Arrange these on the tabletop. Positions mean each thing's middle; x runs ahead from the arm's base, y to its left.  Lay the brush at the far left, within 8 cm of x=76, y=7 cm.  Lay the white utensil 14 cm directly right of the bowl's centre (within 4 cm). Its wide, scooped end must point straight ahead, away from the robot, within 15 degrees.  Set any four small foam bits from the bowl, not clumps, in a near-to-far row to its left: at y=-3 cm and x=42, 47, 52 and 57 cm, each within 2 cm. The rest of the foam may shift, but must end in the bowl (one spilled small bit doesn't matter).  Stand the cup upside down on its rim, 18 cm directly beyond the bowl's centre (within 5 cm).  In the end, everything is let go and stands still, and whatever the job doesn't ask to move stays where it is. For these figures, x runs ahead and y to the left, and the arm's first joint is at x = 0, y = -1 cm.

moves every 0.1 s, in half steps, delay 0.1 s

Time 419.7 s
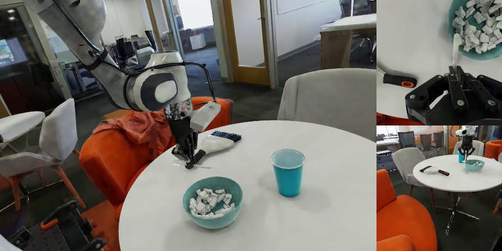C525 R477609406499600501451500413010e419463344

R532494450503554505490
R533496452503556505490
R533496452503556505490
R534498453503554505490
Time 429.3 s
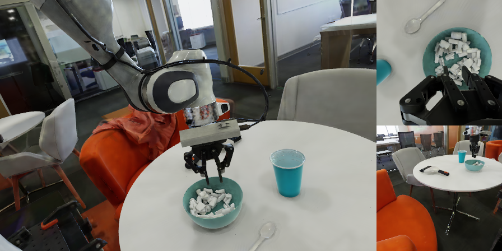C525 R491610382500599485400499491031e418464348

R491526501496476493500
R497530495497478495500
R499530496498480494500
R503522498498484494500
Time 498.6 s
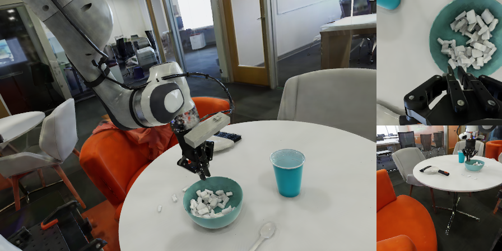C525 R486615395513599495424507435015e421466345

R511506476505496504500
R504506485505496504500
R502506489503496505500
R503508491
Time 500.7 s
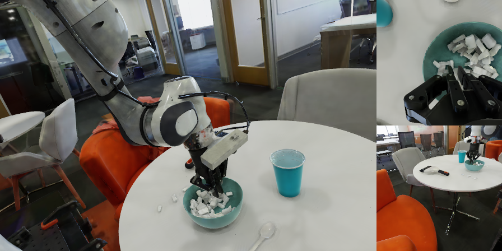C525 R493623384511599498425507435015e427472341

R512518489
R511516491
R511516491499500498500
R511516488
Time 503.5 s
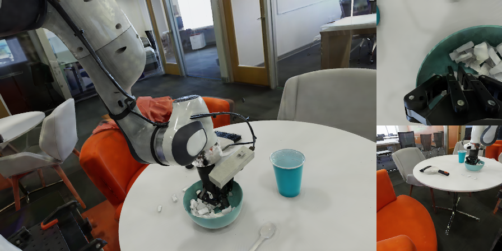C525 R495635383512599497425507435015e433481343

hold
hold
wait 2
R500500500500500500485
R500500500500500500485
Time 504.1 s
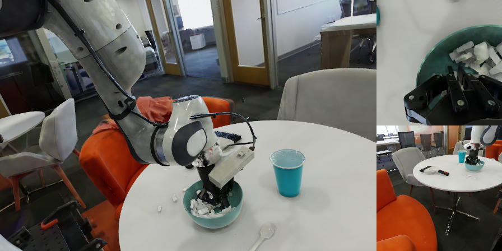C525 R496635383512599497424507435014e433481344

R500500500500500500487
R500500500500500500493
R500500500500500500493
R500500500500500500493
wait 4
R504494495
R508488490
R505470489
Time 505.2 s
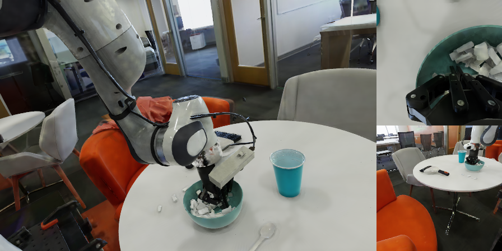C525 R496635383512599497424508435007e433480343

R501450490
R494440492
R488432493
R479446490
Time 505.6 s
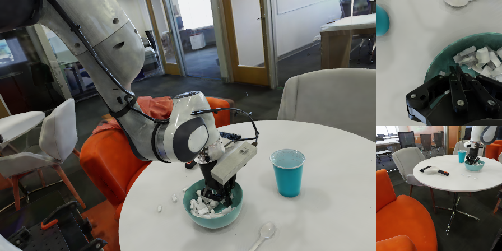C525 R499631383514599498424510436007e432479342

R472462487497498507493
R471474486496498508493
R471482486497498509493
R472484487497498509493
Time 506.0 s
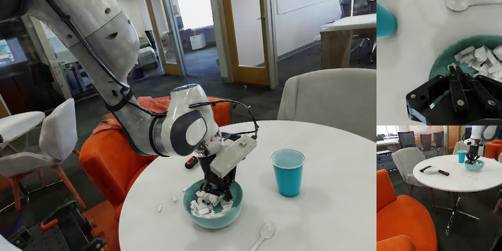C525 R499627383515599499424511436007e431476341

R472484487497498507493
R475484488497498507493
R475484488497498507493
R476482489497498507493
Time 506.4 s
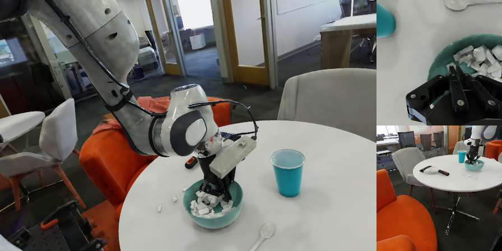C525 R499628383515599499424510436007e431476341

R476482489497498507493
R476482489497498507493
R476482489497498507493
R476482489497498507493
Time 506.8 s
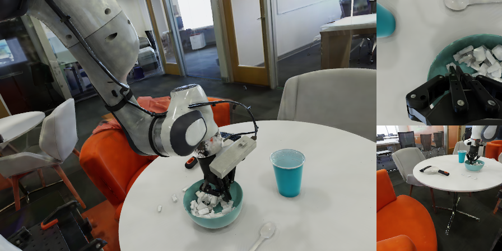C525 R499628383514599499424510436007e431476341

R481482489497500507493
R487486492
R492492496
R495498496
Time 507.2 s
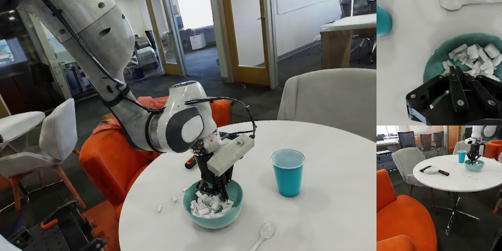C525 R496625382512599498424508435007e429474340

R496502498
hold
hold
hold
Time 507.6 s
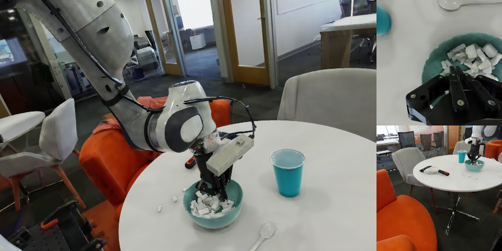C525 R496625381512599497424507435007e429474340

hold
R497478502
R495456503
R484434520
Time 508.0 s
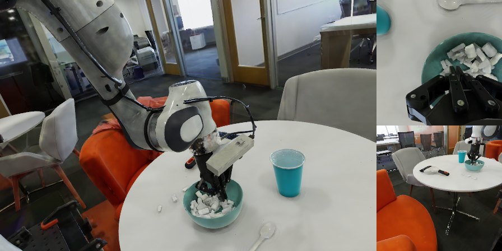C525 R496625382511599498424507436007e428473340

R473420535498504501493
R458436556497508502493
R451460571497512502493
R449480579494514502493
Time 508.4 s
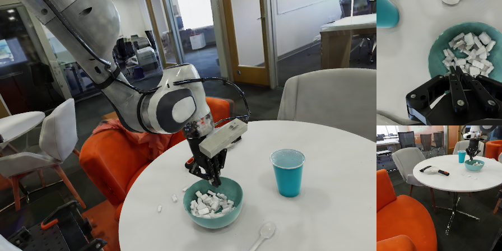C525 R492615388510599497423506436007e424467340

R450494584494516502493
R455498585495518503493
R461498586496518501493
R470502585496518501493
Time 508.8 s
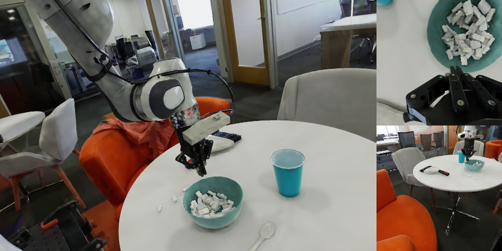C525 R483613400507600495420503441007e421466347

R474508587496518501493
R475516589496520501493
R488548573496516501493
R498576554497514499493
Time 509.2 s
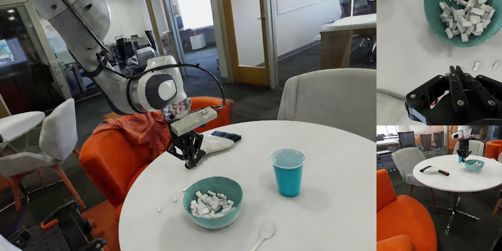C525 R476613412505600492416500446007e419466353

R509592535497512499493
R519580521499508498493
R527572516499506496493
R533564514503504493493
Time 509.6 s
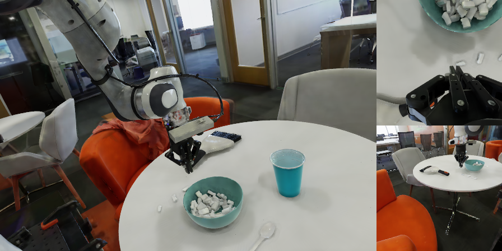C525 R472622415502599490414496450007e422472358

R533558514502502492493
R532554515503502491493
R528548517503502491493
R525544517503502491493
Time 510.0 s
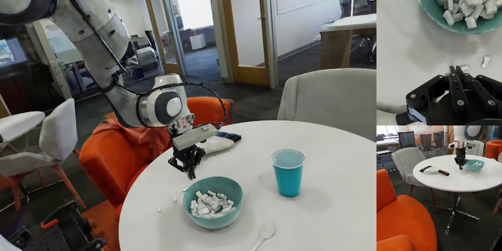C525 R473628415501599489413496450007e425476359

R525542517502502492493
R527540516502502492493
R527540516503502491493
R526538514503502491493
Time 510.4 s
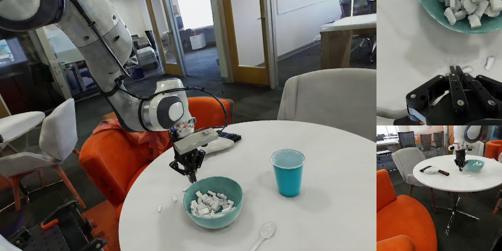C525 R473631415501599489413496451007e426479360

R524534515503500491493
R524528515502500492493
R523522516502500492514
R524520515502500492509
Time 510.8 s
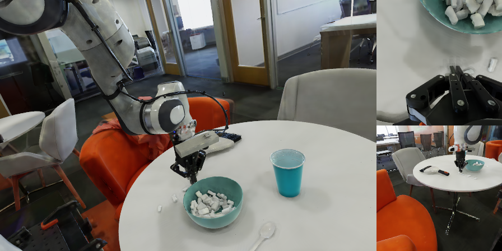C525 R474633415501599490413496451007e427480361

R523520513502500492509
R523520513502502492500
R522520514502502492500
R522520514502502492500
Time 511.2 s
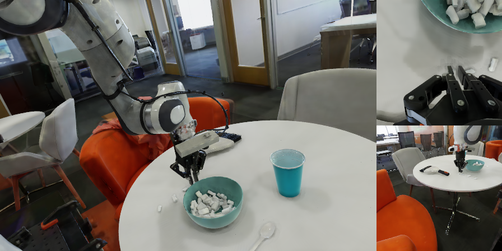C525 R474633415501599490413496451016e427480361

R520520513502500492500
R520520513502500492500
R522520512502500492500
R522520512502500492500
R522520512502500492500
R522520512502500492500
R522520512502500492500
R518518512503502493500
R512514511
R507508507
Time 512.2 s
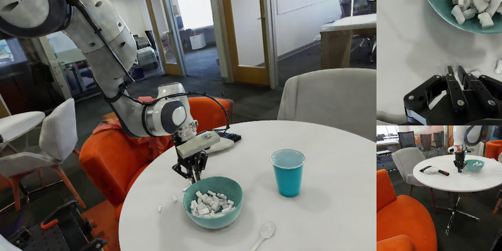C525 R476634416504599490413499451016e427482362

R503510505
R502510503
R502510503
R502508503
R502508503
R502508503
R502508503
R502508503
R502508503
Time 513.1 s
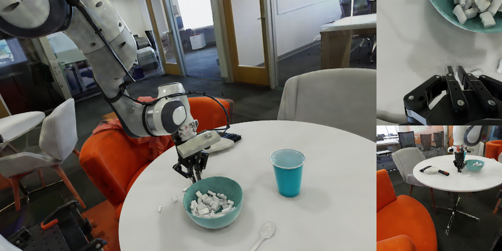C525 R476634416505599490413499451016e427482362

R501508502
R501490502
R501470502
R505446504500500500540
R508422502500500500540
R507412500498500501540
R503414493498500504540
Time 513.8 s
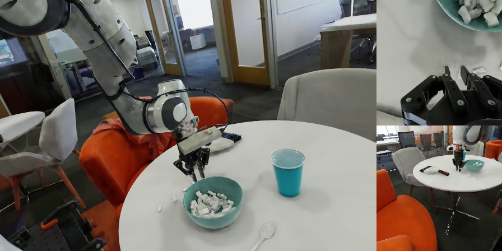C525 R479631418507599492413502451032e426480362

R493434486496500505540
R483454482496498508540
R477468479496498508534
R474474479494498509526
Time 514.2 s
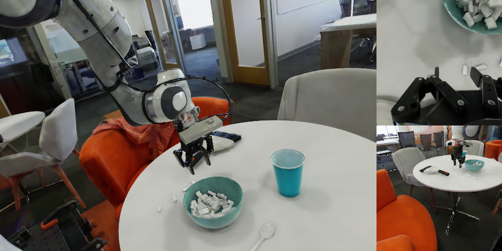C525 R482624420509599493413504452067e425477360

R474474479496498508517
R475474481496498508508
R475474481496498508500
R475474481496498508500
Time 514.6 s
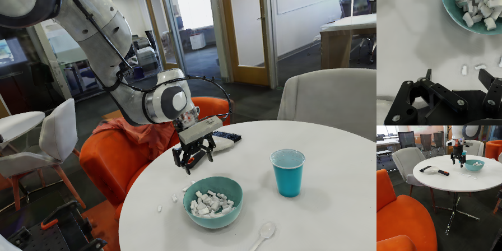C525 R482624420509599492413504452089e425477360

R475474481496498508500
R475474481496498508500
R479476483497498507500
R486480486
R492488491
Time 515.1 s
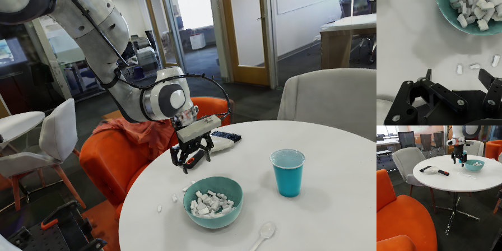C525 R479622418506599491413501451089e424475359

R494494494
R496498498
hold
hold
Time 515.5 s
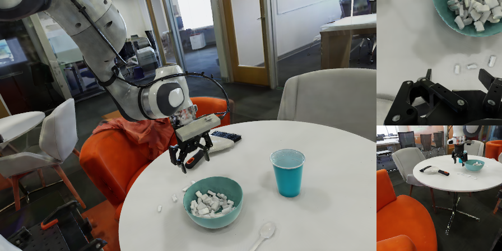C525 R479621417506599491413500450089e423474359

hold
R506498498495498496500
R515496497489496491500
R529492497481492479500
R545490499475488469500
R556486501468488463500
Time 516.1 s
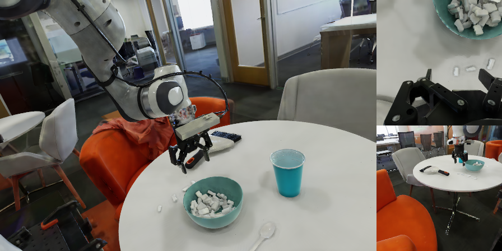C525 R480621416511598485415502447089e421473361

R564486506466486460500
R569484507464486457500
R574486506464486457500
R575492508464486457500
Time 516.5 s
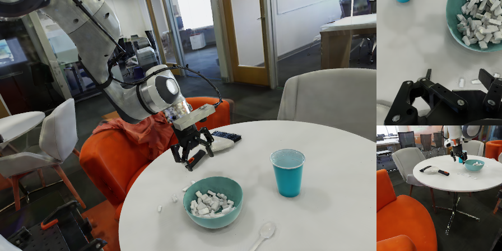C525 R486617415527592472420505440089e417474369

R577498511464486457500
R578502513462486458500
R579502515462486458500
R579502517462486458500
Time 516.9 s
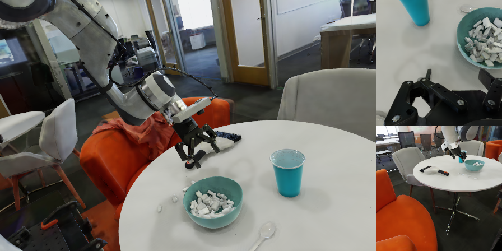C525 R493614413545579457426507434089e413477377

R580502519462486458500
R580500519462486458500
R581500521461486456500
R586502517460486457500
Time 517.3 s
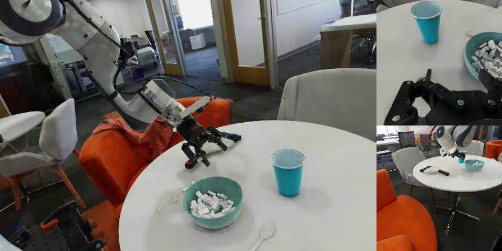C525 R501612412559560446430504428089e410485386

R590504517460486457500
R599512509463486459500
R607520499466486463500
R589520504477488472500
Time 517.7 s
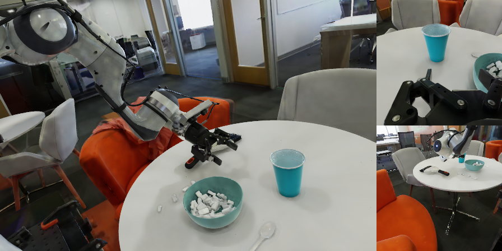C525 R513611409570535438434499425089e409498393

R585528499487488480500
R582530496493490486500
R573526497495490489500
R569528495499490491500
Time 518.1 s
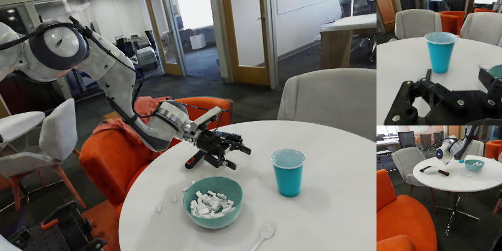C525 R522614403572526436434498425089e412507394

R564532498500490493500
R558532505502490496500
R554534510502488496500
R548532514503488498500
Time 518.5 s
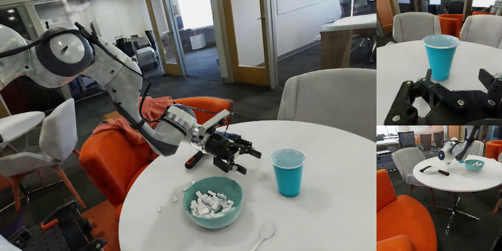C525 R527615399572525435433498426089e414511393

R543530517501486497500
R539528519502486499500
R539528519502488499500
R539526519503488498500
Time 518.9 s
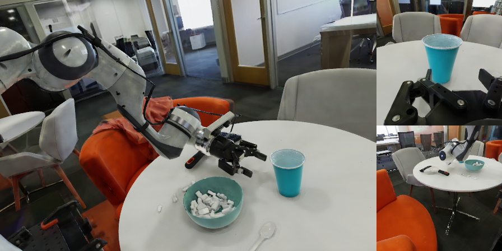C525 R530617397572524435433498425089e416512392

R538526518503488498500
R535526520503488498500
R530524523501488497500
R528522527501486497500
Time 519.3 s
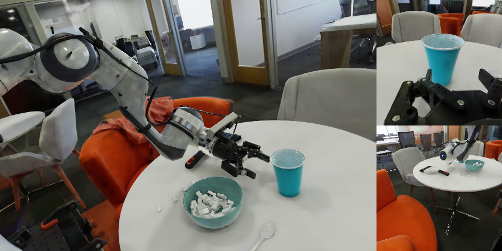C525 R532617395572525435433499426089e417514391

R524522529501486497500
R523520528502486499500
R522520529503488498500
R523518528503488498500
R523518528503488498500
R523520528502488499500
R520520527502488499500
R520520527502488499500
R520520527503488498500
R520520527503488498500
R520520527503488498500
R522520526503488498500
R522520526503488498500
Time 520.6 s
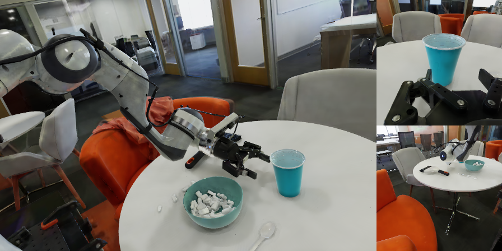C525 R533618396573525436434498425089e417515391

R519516521501490497500
R515514519501492497500
R515514519501492497500
R515512519501492497500
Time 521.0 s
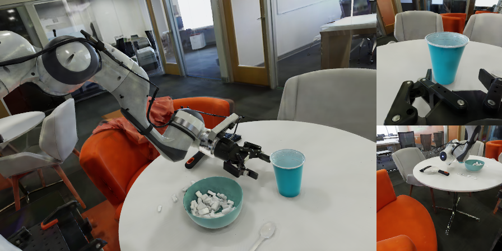C525 R533619397573525437435498424089e417515391

R514512517501492497500
R514510517501492497500
R514510517501492497500
R514510517501492497500
R514510517501492497500
R514510517501492497500
R512510514502494499500
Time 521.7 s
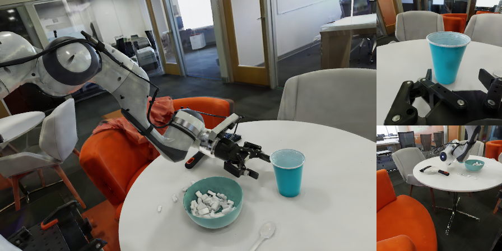C525 R534619397574524438436498423089e417516391

R508508509
R504504507
R502502503
hold
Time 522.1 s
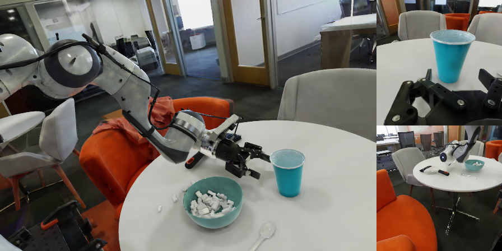C525 R535620399575524439437499422089e417517391

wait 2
R514504493
R528508481
R542514470
R548518463
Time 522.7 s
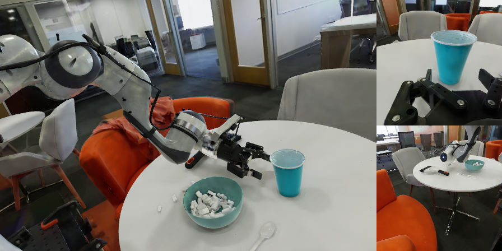C525 R537620398576524439438499422089e418518390

R539516472
R533514478
R528510484
R526508488
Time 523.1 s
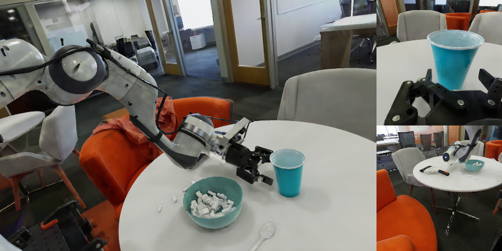C525 R542622392576524439437500422089e421521388

R524508489
R519508492
R518506491
R516506492
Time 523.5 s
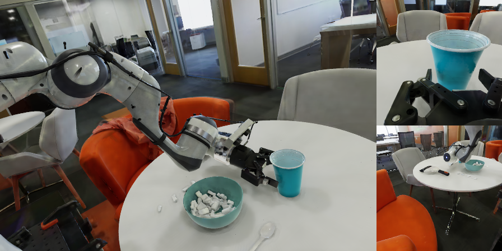C525 R545623390576524439437500422089e422523386

R518506491
R519506490
R514506493
R511504495
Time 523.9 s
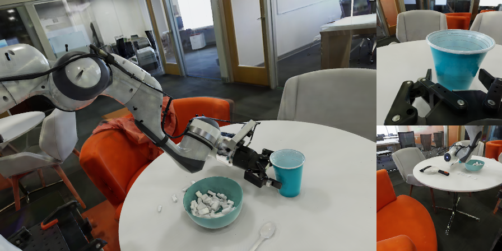C525 R547624389576524439437500422089e423525386

R507502500
R504502502
hold
hold
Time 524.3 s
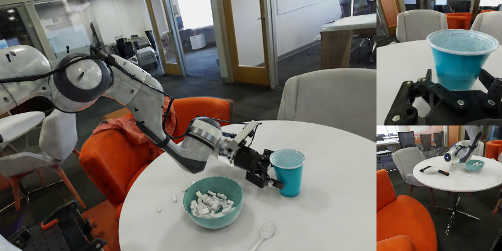C525 R548624389576524439438500422089e424526385

hold
hold
R501500497500500500460
R501500497500500500460
R499500498500500500460
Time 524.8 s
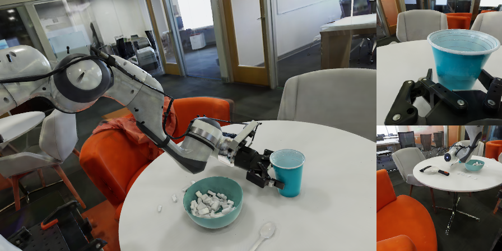C525 R548624389576524439438500422077e424526385

R500500500500500500460
R500500500500500500460
R500500500500500500460
R500500500500500500460
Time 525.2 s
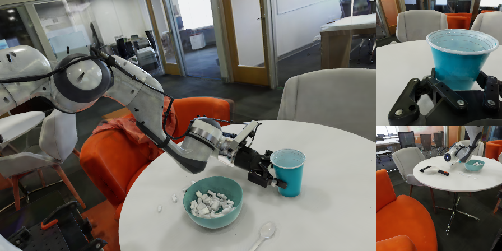C525 R548624389576524439438500422074e424526385

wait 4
R499478503
R498454504
R497424507508504494490
R493398507517506486490
R485396503527510480490
